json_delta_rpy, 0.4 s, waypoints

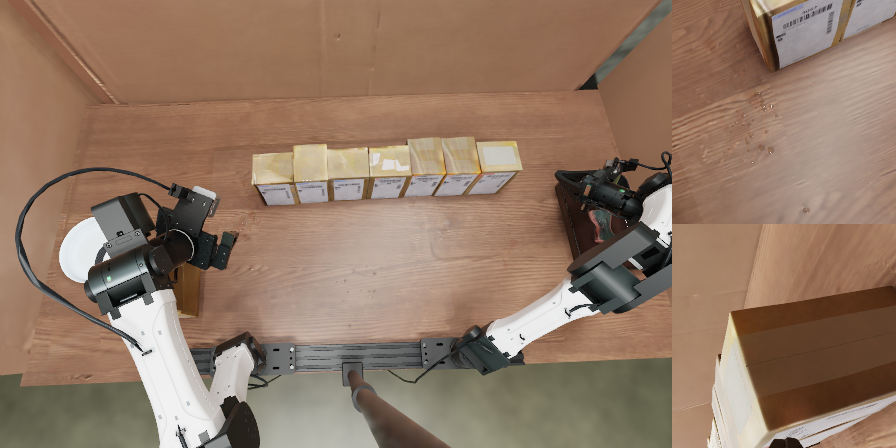R 392 -493 163, 71 56 -43, -35 -26 -90, 0. L 247 280 282, 57 -22 -79, -41 -91 -4, 93. Camera 34 43 908, 32 0 -95, -3 -100 -1

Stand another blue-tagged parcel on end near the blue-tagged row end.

{"right": {"position": {"x": 0.1, "y": 0.0, "z": 0.2}, "rotation": {"roll": -0.1, "pitch": -0.1, "yaw": 0.0}}, "left": {"position": {"x": -99.2, "y": 112.2, "z": -12.9}, "rotation": {"roll": -2.2, "pitch": -4.1, "yaw": 18.5}, "grip": 1.00}}
